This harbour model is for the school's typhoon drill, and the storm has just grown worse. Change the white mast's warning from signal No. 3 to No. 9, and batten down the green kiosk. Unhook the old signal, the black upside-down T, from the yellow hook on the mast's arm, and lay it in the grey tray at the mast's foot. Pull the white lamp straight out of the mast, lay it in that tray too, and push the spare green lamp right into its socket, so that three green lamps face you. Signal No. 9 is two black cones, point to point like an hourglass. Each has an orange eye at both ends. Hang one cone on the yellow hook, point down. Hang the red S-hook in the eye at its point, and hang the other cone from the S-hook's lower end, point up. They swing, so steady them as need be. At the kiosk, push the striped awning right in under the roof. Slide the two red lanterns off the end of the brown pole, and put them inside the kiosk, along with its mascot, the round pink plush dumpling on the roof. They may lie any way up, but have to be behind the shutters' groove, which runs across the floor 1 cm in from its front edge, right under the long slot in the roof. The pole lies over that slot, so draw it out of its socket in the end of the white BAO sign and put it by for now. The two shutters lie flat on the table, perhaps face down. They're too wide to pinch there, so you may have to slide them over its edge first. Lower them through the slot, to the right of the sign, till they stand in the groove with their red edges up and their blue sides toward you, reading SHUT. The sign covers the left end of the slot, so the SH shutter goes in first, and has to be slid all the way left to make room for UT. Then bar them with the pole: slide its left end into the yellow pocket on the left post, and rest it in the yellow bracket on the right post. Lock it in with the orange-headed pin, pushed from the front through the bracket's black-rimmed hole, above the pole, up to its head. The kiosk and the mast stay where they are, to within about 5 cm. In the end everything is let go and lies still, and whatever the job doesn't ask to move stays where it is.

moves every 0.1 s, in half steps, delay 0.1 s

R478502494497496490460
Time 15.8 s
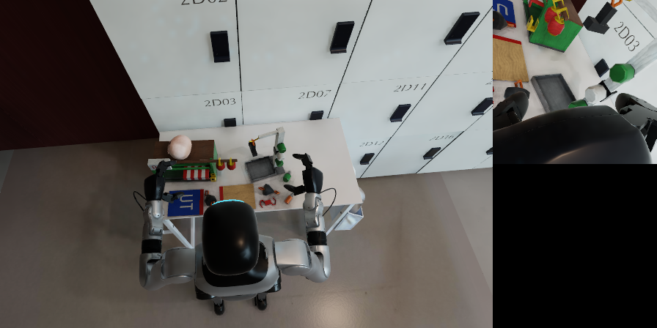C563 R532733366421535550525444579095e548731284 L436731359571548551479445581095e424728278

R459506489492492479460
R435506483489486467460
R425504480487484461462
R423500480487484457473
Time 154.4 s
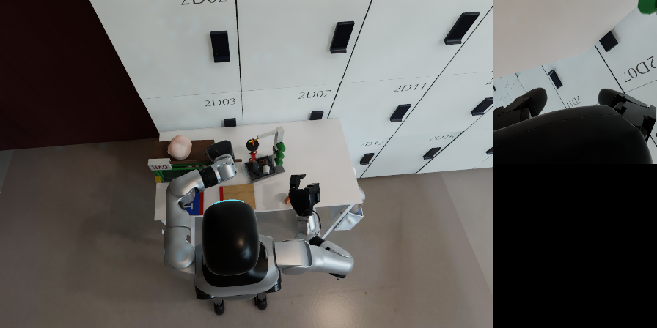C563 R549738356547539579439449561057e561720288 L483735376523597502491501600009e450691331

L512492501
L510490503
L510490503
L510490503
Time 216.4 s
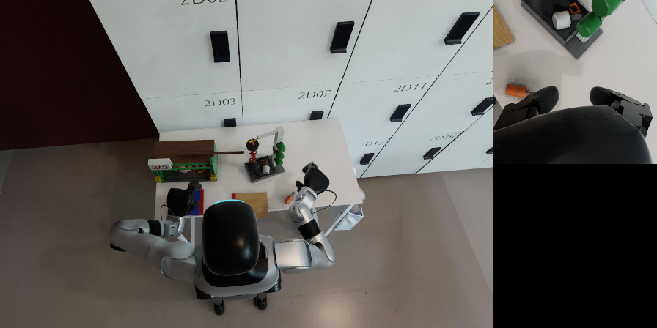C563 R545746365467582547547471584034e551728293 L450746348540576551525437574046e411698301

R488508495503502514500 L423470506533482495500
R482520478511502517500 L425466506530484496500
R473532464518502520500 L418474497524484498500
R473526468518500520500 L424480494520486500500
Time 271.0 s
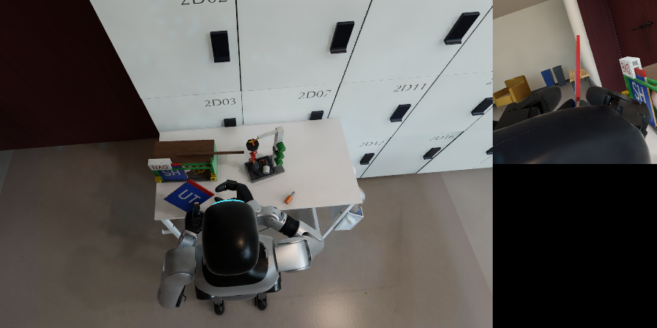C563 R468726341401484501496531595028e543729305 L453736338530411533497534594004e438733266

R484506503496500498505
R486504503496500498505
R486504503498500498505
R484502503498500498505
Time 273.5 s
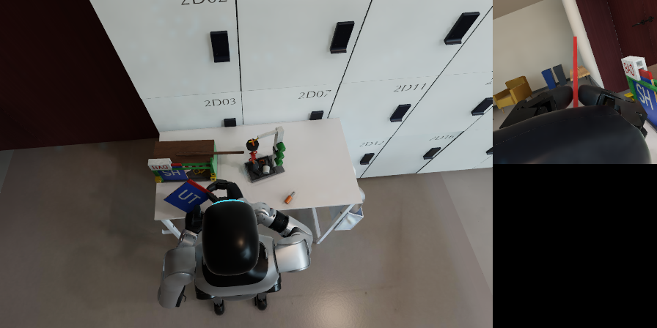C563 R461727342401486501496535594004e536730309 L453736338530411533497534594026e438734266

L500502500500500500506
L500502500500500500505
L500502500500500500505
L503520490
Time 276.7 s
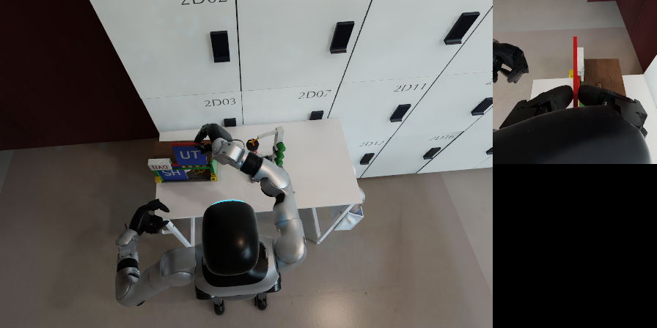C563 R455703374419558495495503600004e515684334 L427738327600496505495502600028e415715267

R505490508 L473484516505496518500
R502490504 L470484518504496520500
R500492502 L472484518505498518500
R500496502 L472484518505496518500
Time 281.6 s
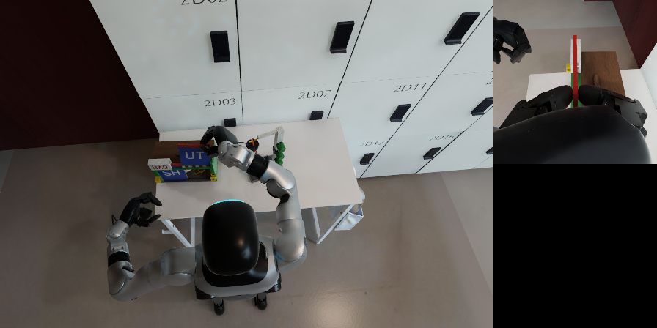C563 R459708374419558497497501600004e520688335 L421735331599515505495498600028e412711270

R498510502
R490506501504500496500
R486500501505502492500
R482498501505502490500
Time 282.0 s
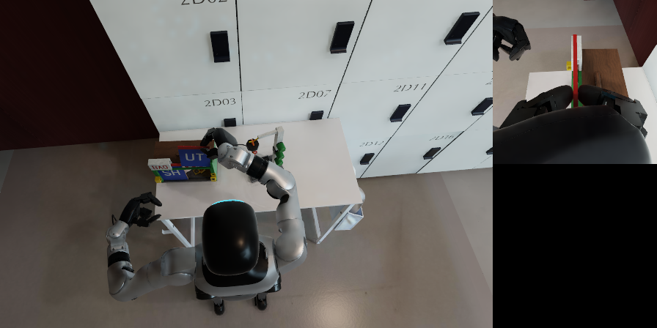C563 R458710374420560497497501600004e518689335 L421735331599515505495498600028e412711270

R484492503505502490500
R482494503505500488500
R484494505503500488500
R490496503503500492500
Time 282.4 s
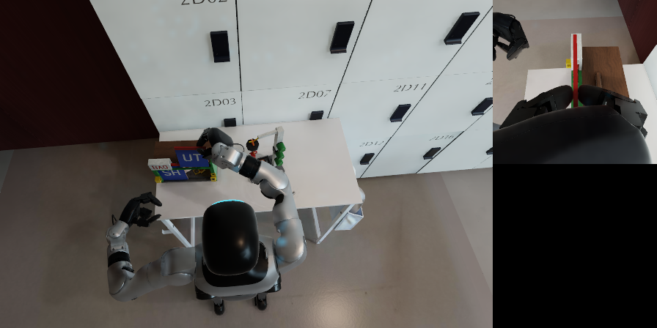C563 R456709374423564497497501600004e515687334 L421735331599515505495498600028e412711270

R496496506
R498502502
R496504502
R496506502
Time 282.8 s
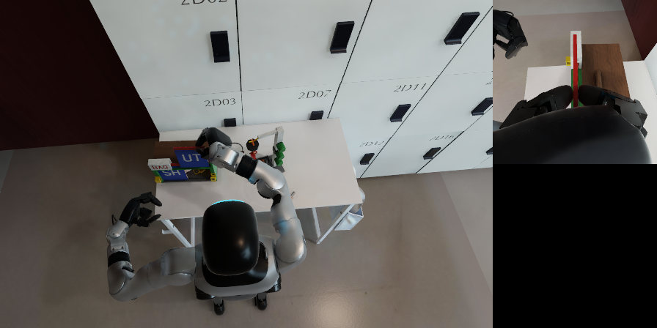C563 R455710374425566497498502600004e513686334 L421735331599515505495498600028e412711270

R496508502506500500500
R496510502
R498514502
R498518500
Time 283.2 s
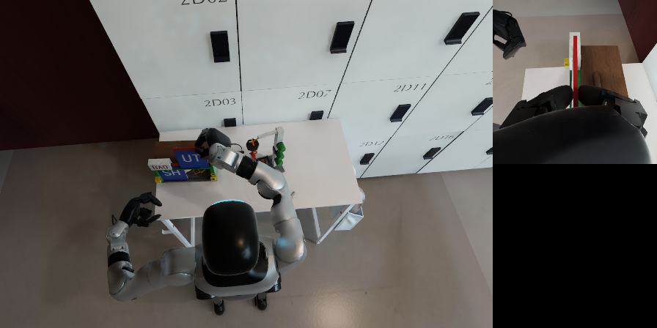C563 R454710374423564499498499600004e513687334 L421735331599515505495498600028e412711270

R500522498500498494500
R500520498500498494500
R502520496498498494500
R502520494497500494500
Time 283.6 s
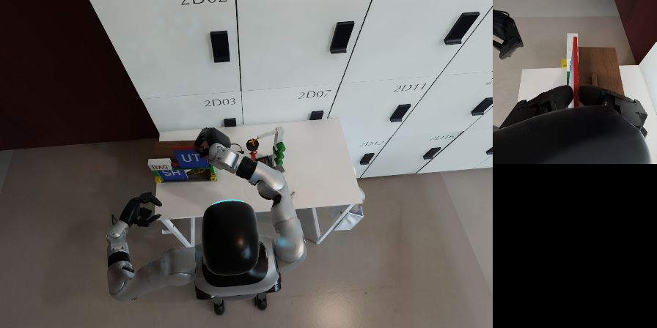C563 R454711375423564500498497600004e513687334 L421735331599515505495498600028e412711270

R500520494497500494500
R500520494497500494500
R502520494494498496500
R501518492494498496500
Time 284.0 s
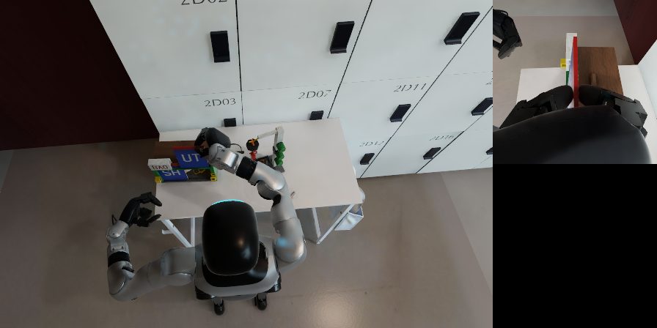C563 R454711375423564501498496600004e513687334 L421735331599515505495498600028e412711270

R500518494494498496500
R502518494497500494500
R502518494497500494500
R500518494497498494500
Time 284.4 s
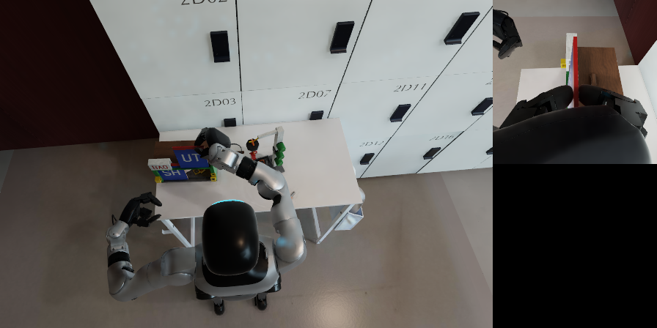C563 R454711375423564501498496600004e513687334 L421735331599515505495498600028e412711270

R500518494494498496500
R502518494496498496500
R501518492496498496500
R501518492494500496500
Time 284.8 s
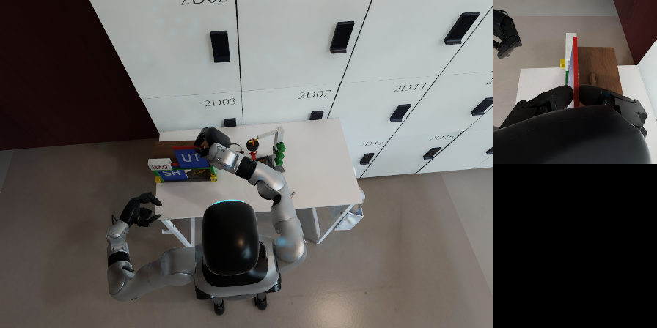C563 R454711375423564501498496600004e513687334 L421735331599515505495498600028e412711270

R502518494495500494500
R502518494494500496500
R501518492494498496500
R501516492494498496500
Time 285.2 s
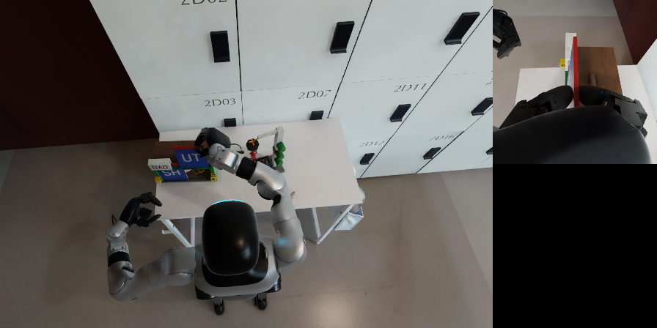C563 R454711375423564501498496600004e513687334 L421735331599515505495498600028e412711270

R502510494496498498500
R502504496
R502498498498500500500
R502494500
R500486500
R502480502
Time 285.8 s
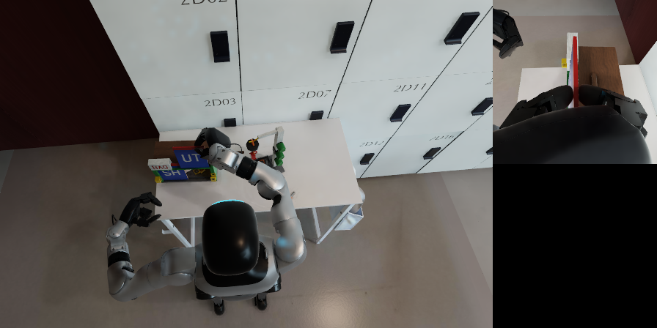C563 R455711375424565500498498600004e513687334 L421735331599515505495498600028e412711270

R498476500
R494470500
R494466502506498504500
R494466502506498504500
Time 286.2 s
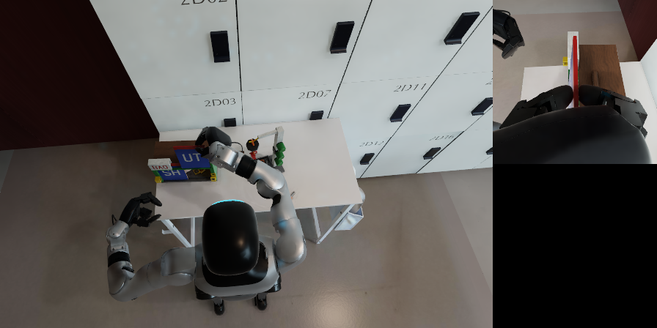C563 R455708375425566499498499600004e512685333 L421735331599515505495498600028e412711270

R494466502
R494464502
R496464502
R496466502
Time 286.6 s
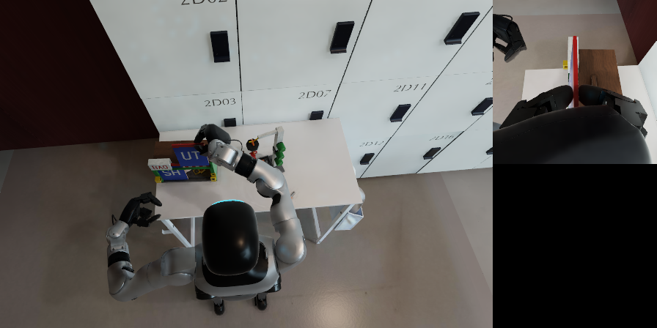C563 R455705375424566499498498600004e512683333 L421735331599515505495498600028e412711270

R498472502504500504500
R500476502507500507500
R504482498511500513500
R506486495516500519500
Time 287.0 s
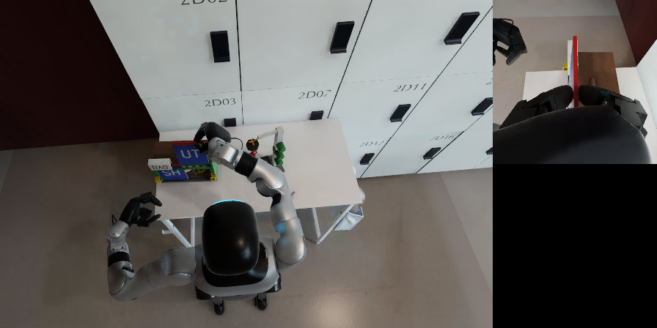C563 R456703375423564501498497600004e513683333 L421735331599515505495498600028e412711270

R500484494515498515500
R493478493511498511500
R492478499507498507500
R494482502505500506500
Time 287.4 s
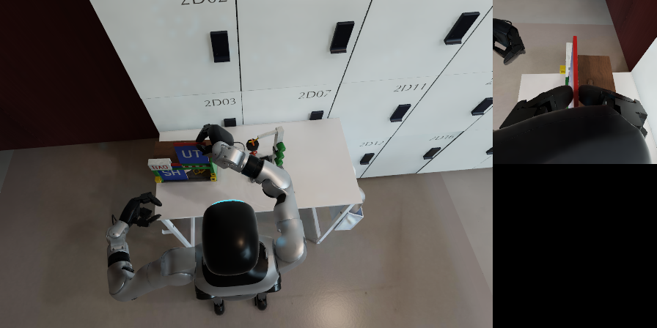C563 R457703374420560503499493600004e516686334 L421735331599515505495498600028e412711270

R496484502504500504500
R494484500
R496488500
R496490500
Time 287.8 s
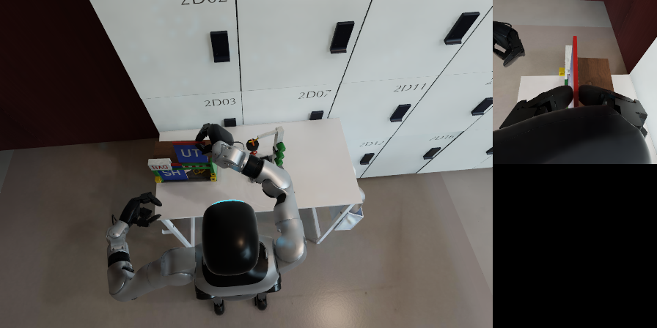C563 R456702374420559504499492600004e516686334 L421735331599515505495498600028e412711270

R498494500
R500496500
hold
hold
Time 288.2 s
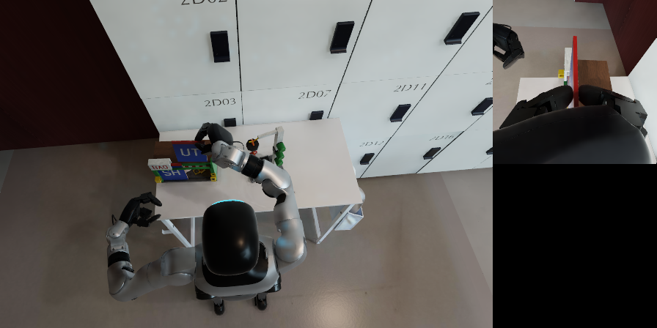C563 R456701374419558504499491600004e516686334 L421735331599515505495498600029e412711270

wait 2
R500504500
R500508500498500500500
R500512502
R500518500
R502522500
R502524500
R500516500
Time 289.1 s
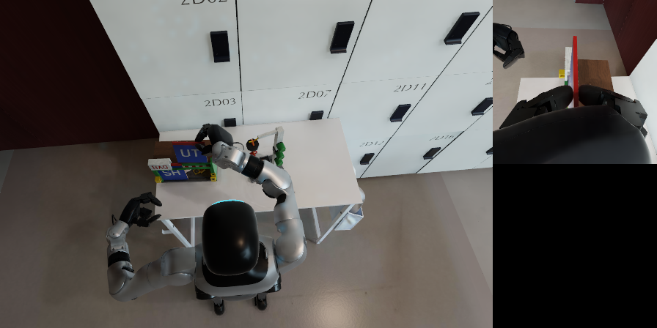C563 R456704374419558503498492600004e517687334 L421735331599515505495498600029e412711270

R502510502
R506508502
R510508501
R514506501
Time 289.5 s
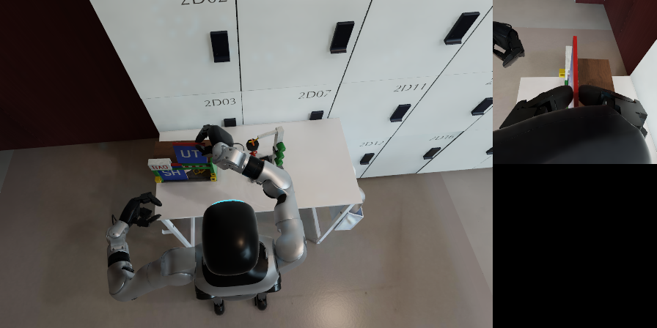C563 R456704374419558504498492600004e517687334 L421735331599515505495498600029e412711270

R514506501
R514508501
R514508499
R508506499
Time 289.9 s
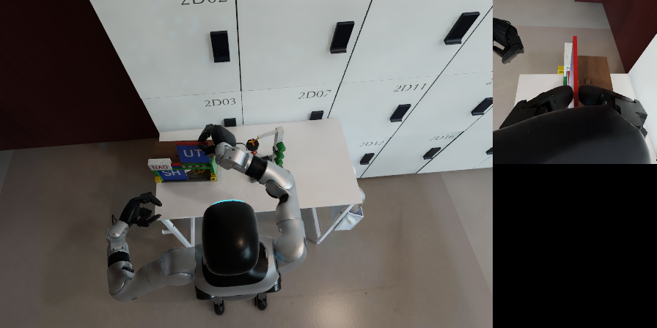C563 R459704375419558504499491600004e519688335 L421735331599515505495498600029e412711270

R504506498
R504508500
R504508500
R504506500
R504508500
R502506500
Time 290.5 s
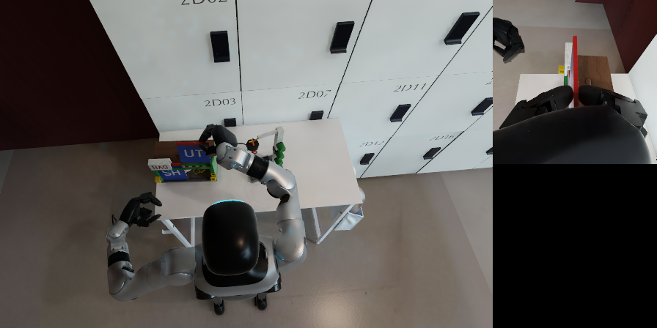C563 R459704375419558504498491600004e520688335 L421735331599515505495498600029e412711270

R502506500
hold
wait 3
R502506500
R502512500
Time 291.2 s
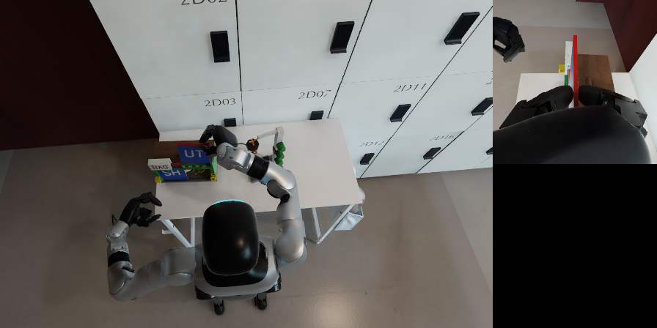C563 R459705375419558504499492600004e520689335 L421735331599515505495498600029e412711270

R500514500
R500512500
R500512502
R500512502502500500500
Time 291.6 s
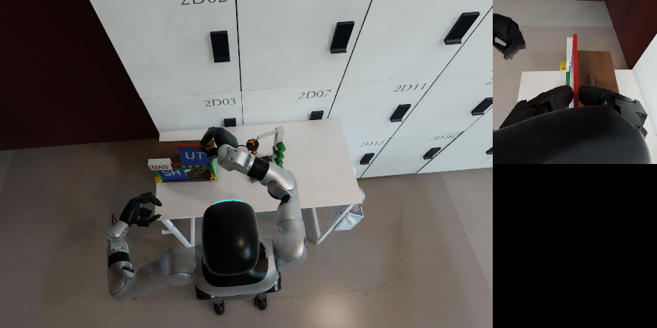C563 R460708374419559503499494600004e520690335 L421735331599515505495498600029e412711270

R496508504
R492504501502500496500
R488502501502500494500
R484498501503500492500
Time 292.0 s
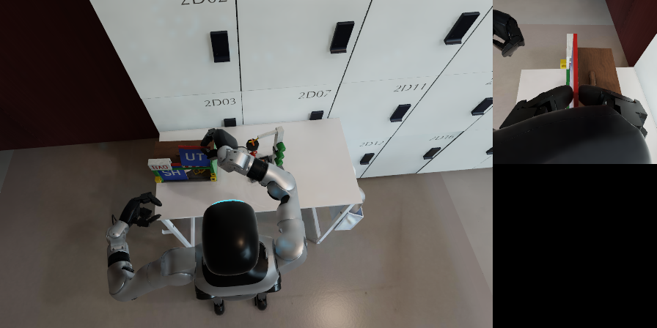C563 R459710374420560503499494600004e519690335 L421735331599515505495498600029e412711270

R482494501503500492500
R482494501503498492500
R482494501503498492500
R482494501505498492500
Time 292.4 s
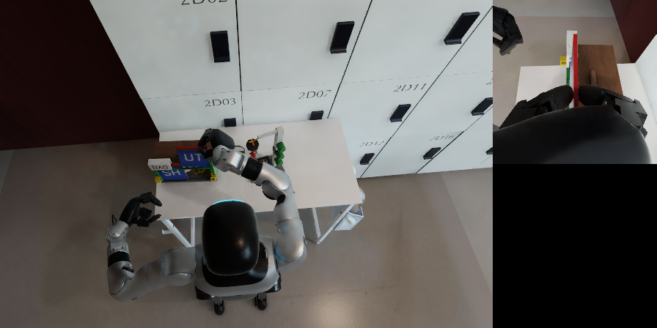C563 R457710374424564503499494600004e516689334 L421735331599515505495498600029e412711270

R486494501
R492494501
R494498500
R494500500
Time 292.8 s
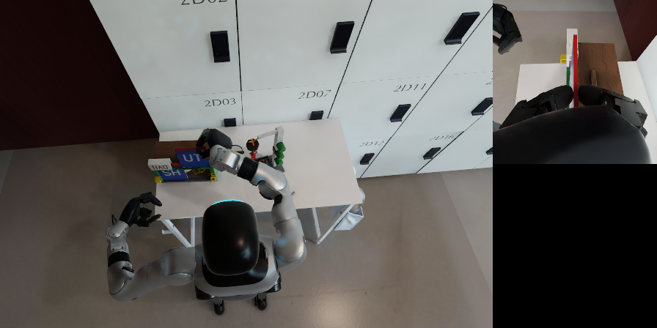C563 R456710374425566503499494600004e514688334 L421735331599515505495498600029e412711270

R492504499
R494508500
R494510500
R494510500
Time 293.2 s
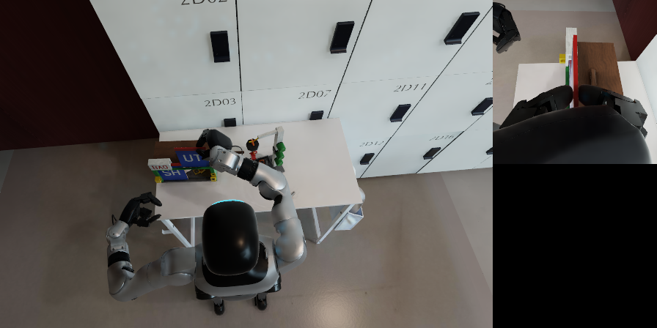C563 R456712374425566503499494600004e514689334 L421735331599515505495498600029e412711270

R494510500
R492508499
R492504499
R494498500
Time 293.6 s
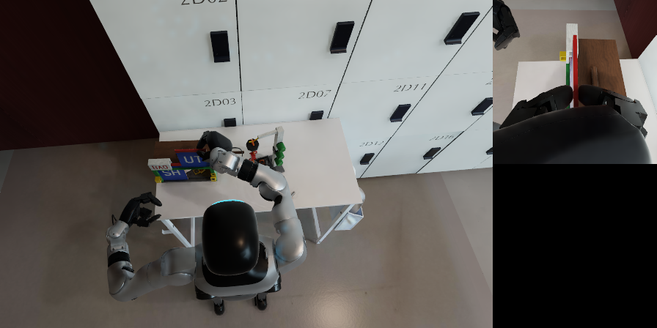C563 R455714374425566503499494600004e514690334 L421735331599515505495498600029e412711270

R494496500
R494496500
R494496500
R494496500
R496496500
R496496500
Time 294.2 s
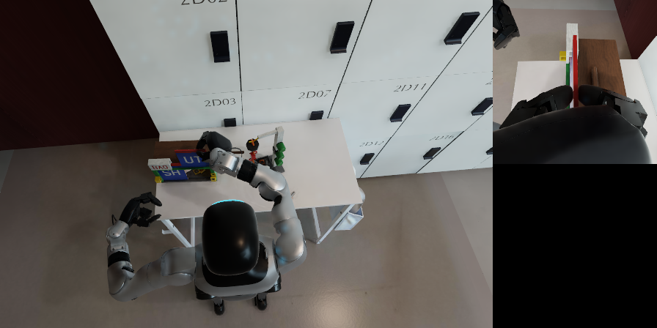C563 R455714374425566503498493600004e514690334 L421735331599515505495498600029e412711270

R496498500
hold
hold
hold
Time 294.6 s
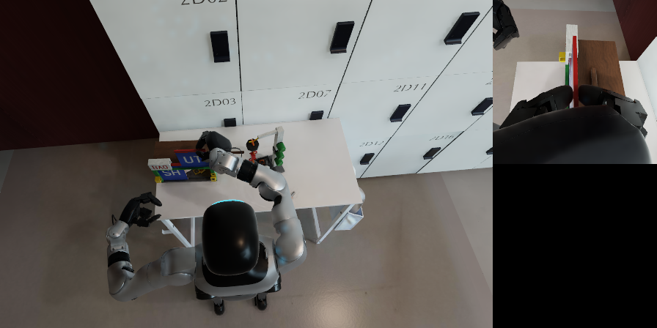C563 R455714375425566504498492600004e514690334 L421735331599515505495498600029e412711270

hold
R500506498
R502510498498500502500
R502518498
R504524500496500502500
R504534500
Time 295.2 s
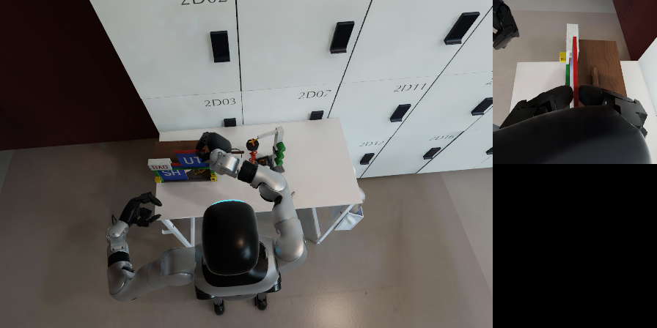C563 R455716374424565503498493600004e514692334 L421735331599515505495498600029e412711270

R502542500
R502546500
R502546500
R502548500
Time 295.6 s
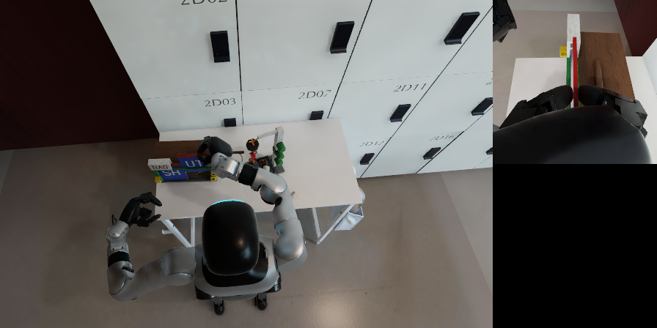C563 R455724374424565503498494600004e515696333 L421735331599515505495498600029e412711270

R502544500
R502532500
R502526500
R502526500
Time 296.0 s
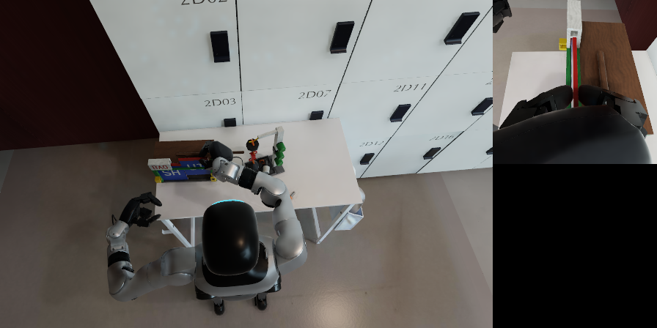C563 R455729374424565503498493600004e515699333 L421735331599515505495498600029e412711270

R502526500
R502524500
R502516498
R502516498
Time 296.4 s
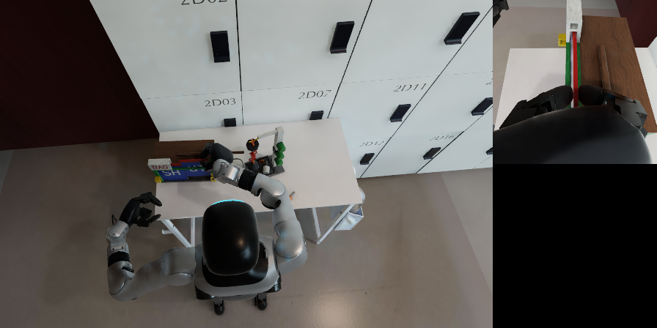C563 R455732375424565503498493600004e514701332 L421735331599515505495498600029e412711270

R502520498
R502522498
R502518498
R500512498
